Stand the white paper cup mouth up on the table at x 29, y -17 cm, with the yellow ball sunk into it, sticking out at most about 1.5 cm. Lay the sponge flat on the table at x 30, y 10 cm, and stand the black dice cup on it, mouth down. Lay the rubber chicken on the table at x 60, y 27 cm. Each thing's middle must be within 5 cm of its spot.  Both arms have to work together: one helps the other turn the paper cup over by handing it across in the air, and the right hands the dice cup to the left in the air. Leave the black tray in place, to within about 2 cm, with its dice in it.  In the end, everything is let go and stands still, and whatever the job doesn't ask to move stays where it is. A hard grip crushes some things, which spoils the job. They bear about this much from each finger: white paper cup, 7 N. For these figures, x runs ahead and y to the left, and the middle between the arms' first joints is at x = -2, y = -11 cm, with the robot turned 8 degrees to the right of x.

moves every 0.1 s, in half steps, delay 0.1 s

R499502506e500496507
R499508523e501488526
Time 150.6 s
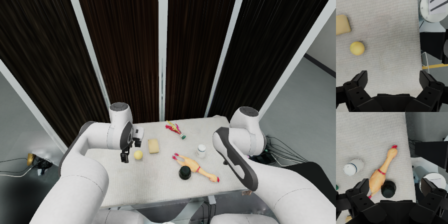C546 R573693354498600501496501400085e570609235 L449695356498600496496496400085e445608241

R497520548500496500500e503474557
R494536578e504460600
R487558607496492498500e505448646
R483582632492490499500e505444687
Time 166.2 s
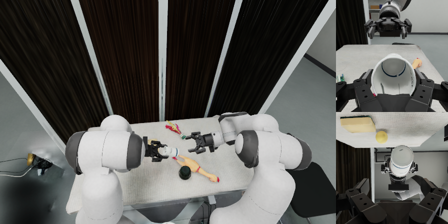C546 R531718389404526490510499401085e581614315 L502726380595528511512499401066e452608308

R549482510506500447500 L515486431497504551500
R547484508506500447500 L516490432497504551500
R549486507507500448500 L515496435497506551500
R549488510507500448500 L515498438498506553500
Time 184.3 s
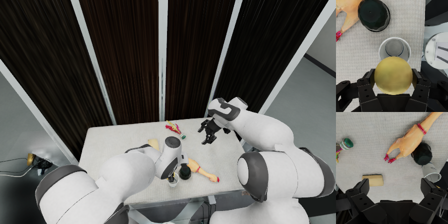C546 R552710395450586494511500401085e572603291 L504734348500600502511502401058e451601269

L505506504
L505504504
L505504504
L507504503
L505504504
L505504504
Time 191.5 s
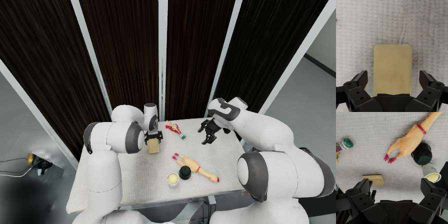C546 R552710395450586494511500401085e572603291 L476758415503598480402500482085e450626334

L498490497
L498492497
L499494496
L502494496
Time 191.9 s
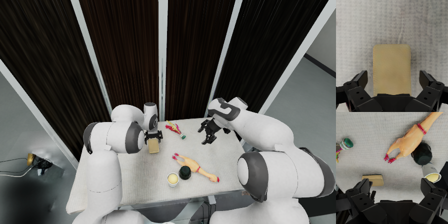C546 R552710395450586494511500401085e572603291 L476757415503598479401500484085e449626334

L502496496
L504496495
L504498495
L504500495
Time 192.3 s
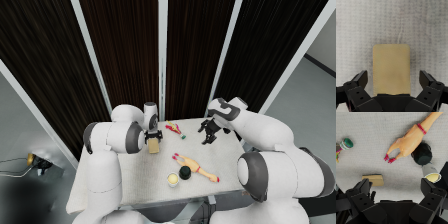C546 R552710395450586494511500401085e572603291 L476756415503598480401500484085e450625334

L501500494
L499502496
L499502496
hold
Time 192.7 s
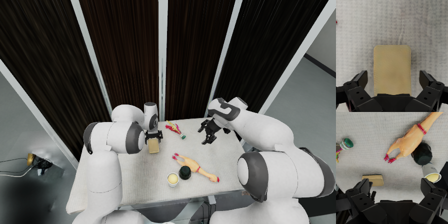C546 R552710395450586494511500401085e572603291 L476756415503598479401500484085e450625334

hold
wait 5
L503518508
L505534511
L505544511
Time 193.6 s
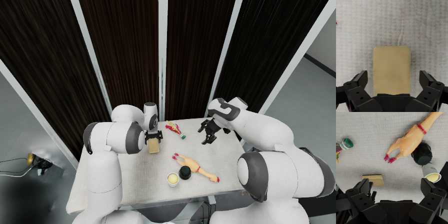C546 R552710395450586494511500401085e572603291 L476757414503598479401500484085e450625334

L505550511
L505554511
L504552512
L502550513
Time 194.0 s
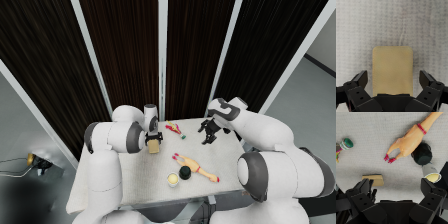C546 R552710395450586494511500401085e572603291 L476761414504598479401500483085e450627335

L500548514
L502540516
L502534516
L502526516
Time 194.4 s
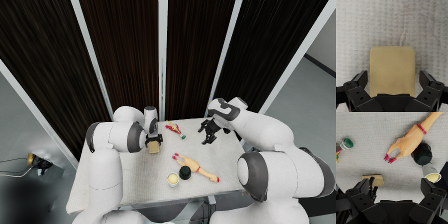C546 R552710395450586494511500401085e572603291 L476765413504598479401501483085e450629337

L501520519
L501518519501500502482
L501518519501500502482
L501518519501500502483
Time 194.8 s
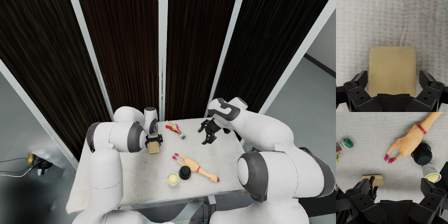C546 R552710395450586494511500401085e572603291 L476766413504598479401501483077e450629337

L502518516
L499516513
L500512510
L499480506
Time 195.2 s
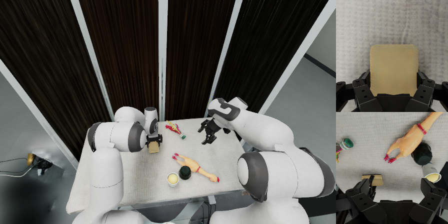C546 R552710395450586494511500401085e572603291 L477768415504598479401501483067e450631338

L498448504
L499420498
L497400492
L497410482
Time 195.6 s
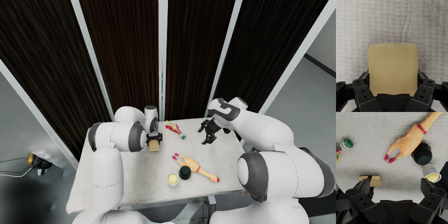C546 R552710395450586494511500401085e572603291 L477765418504598481401501483067e450631339

L498430477
L499454471
L502472469
L501482467
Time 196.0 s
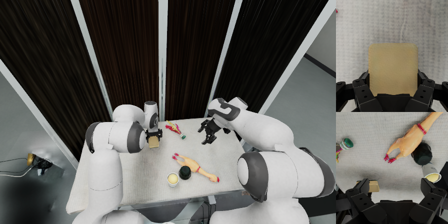C546 R552710395450586494511500401085e572603291 L476757419503598482401500484067e450627335

L501482470
L499482478
L498482487
L498488494
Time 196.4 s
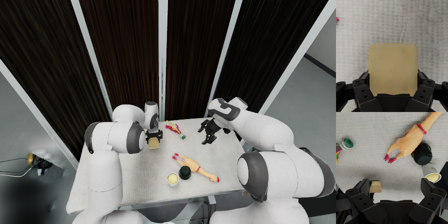C546 R552710395450586494511500401085e572603291 L477756416503598479401499484067e450626334

L497494500
L501502502
L502506503
L505508504
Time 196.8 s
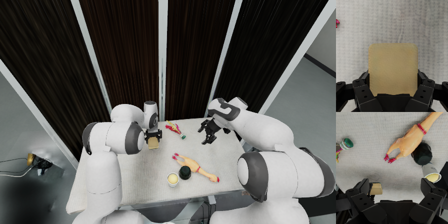C546 R552710395450586494511500401085e572603291 L476754415503598480401499483067e450624332

L506506505
L505506507
L503506505
L502506506
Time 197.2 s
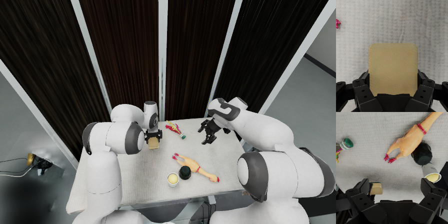C546 R552710395450586494511500401085e572603291 L476754415503598479401500483067e450624333

L502506506
L502506506
L502506506
L501504509
L501502509
L500500507
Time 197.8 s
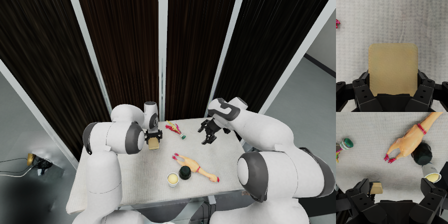C546 R552710395450586494511500401085e572603291 L476755415504598479401500483067e450625333

L501500504
hold
hold
hold
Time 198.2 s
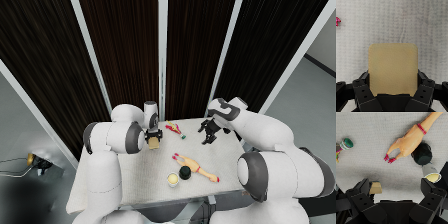C546 R552710395450586494511500401085e572603291 L477755416504598479402500483067e450625333

hold
R494512492500492500500 L489500471500494500500
R488524484500482500500 L477502443500488500500
R486528480500480500500 L473504434500486500500
R485536476499476498500 L460498413501482502500
R484544474499474498500 L452490401502480503500
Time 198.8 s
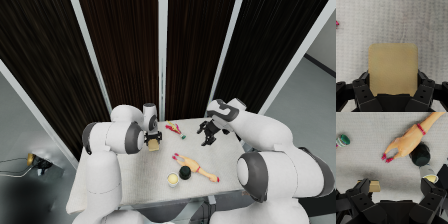C546 R550712393450586492517501401085e572603291 L476757412506598478402501479067e449624332

R484548474498470497500 L449484394502478503500
R484554474498468497500 L447482388502476503500
R485558476497466495500 L447482383502476503500
R487560478497466495500 L448484385503476505500
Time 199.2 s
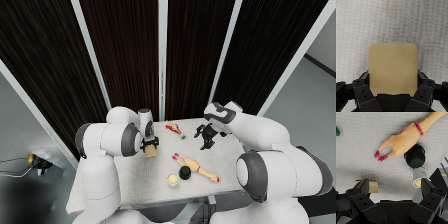C546 R547716388451586487529502404085e571603292 L471759400508597478404501471067e448619326

R488560479497466495500 L450486384503476505500
R488560479497466495500 L451486385503476505500
R489560481497466495500 L452486387504476502500
R487560482497466495500 L450486388504476502500
